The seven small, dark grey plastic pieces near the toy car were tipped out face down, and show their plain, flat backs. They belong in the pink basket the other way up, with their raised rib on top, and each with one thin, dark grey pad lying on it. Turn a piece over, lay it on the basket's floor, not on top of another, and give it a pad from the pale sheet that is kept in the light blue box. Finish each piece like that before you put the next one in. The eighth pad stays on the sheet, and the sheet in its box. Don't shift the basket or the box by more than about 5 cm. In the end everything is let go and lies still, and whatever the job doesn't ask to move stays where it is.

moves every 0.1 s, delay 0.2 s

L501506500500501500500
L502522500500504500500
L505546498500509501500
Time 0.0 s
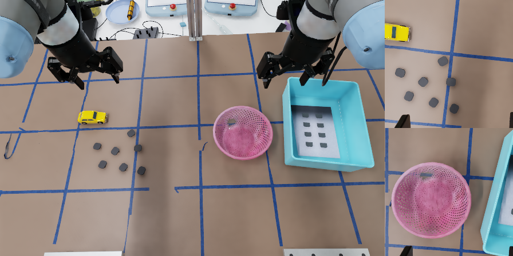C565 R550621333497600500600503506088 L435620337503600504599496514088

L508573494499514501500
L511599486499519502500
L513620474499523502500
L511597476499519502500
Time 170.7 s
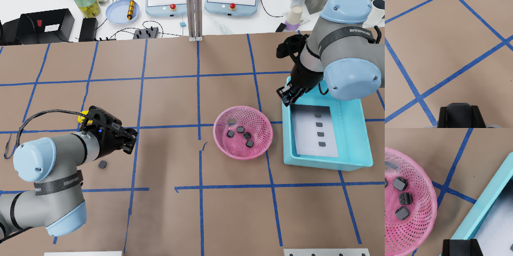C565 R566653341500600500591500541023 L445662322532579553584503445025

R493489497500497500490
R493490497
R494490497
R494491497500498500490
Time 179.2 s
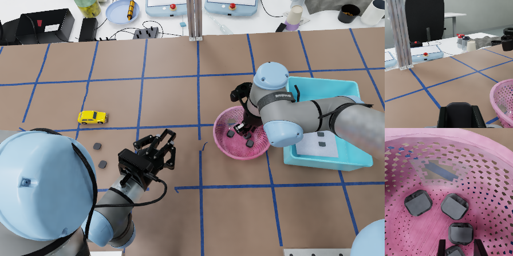C565 R540690333499600499588501547030 L477654318548520585587501450025

R484481497489496511500 L523500496510500494490
R482482496487495513500 L523500496509500494490
R481483496486494515500 L522500496507500495490
R480485495484494516500 L521500496506500496490
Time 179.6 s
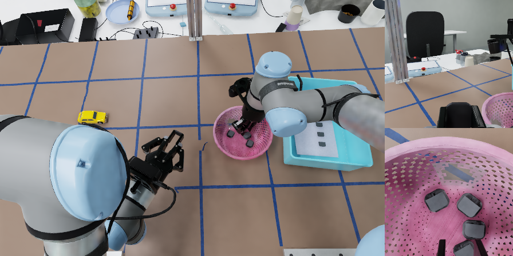C565 R537685332492599492586511549030 L483653317549509587587501451025

R479486495484494516500 L520500496505500497490
R479486495483494517500 L518500497504500497490
R479486494483494517500 L517500498503499498490
R479486494483494517500 L516500498
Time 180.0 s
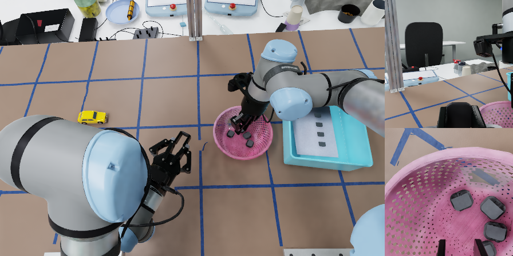C565 R532681331481596479581528551030 L488653316549503587587500451025

R479486494483494517506 L515500499
R479486495483494517506 L514501499
R479486495483493517507 L512501500
R479486495483493517507 L511501500
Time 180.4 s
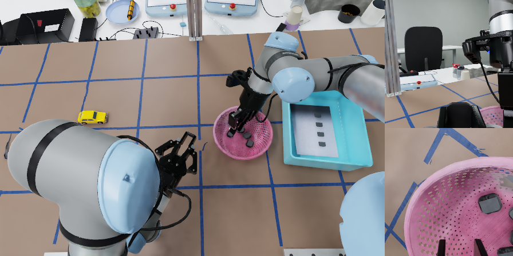C565 R526678329469588464573546550030 L492653316548500588588500452025

R479486495483493517505 L510500501
R479486495483494517500 L510500501
R479486495483494517500 L509500502
R479486495483494517500 L509499502
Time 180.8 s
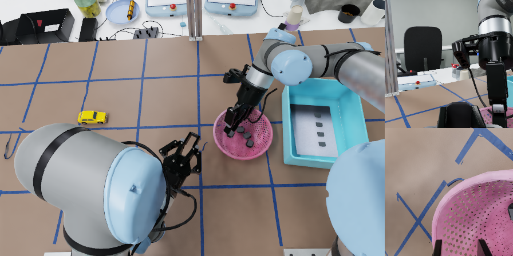C565 R521675328460577450562563547037 L494654316548500588588500452025

R479486495483494517500 L508499502
R479486495483494517500 L507499502
R479485495483494517500 L506500502
R478485495483493517500 L506500502
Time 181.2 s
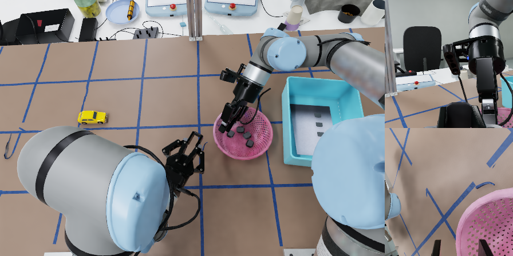C565 R516672326452563438550577540039 L496654316548500588588500452025

R479485495483493517506 L505500503
R479485495484493517506 L505500503
R479485495483493517507 L504500503
R480484495484494516507 L504499503
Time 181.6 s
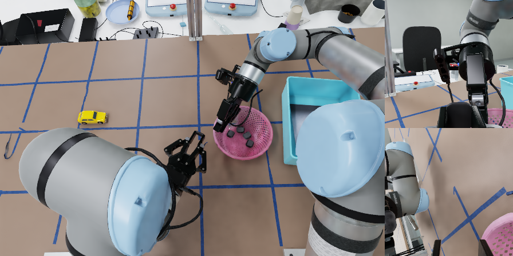C565 R511669325449546428536588531039 L498654316548500588588500452025

R485488496487495512500 L503499502
R486487497488496512500 L503499502
R488487497488496512500 L502499502
R489488497489496510500 L502500502
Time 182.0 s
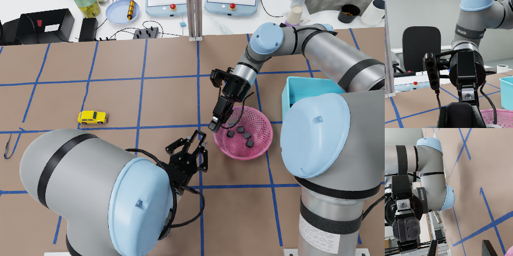C565 R506665324448529420522595520046 L499654317548500588588500452025

R490487497490496510500 L502500502
R491487497490496509500 L502500502
R492487497491496509500 L502500502
R494489497492497508500 L501500502
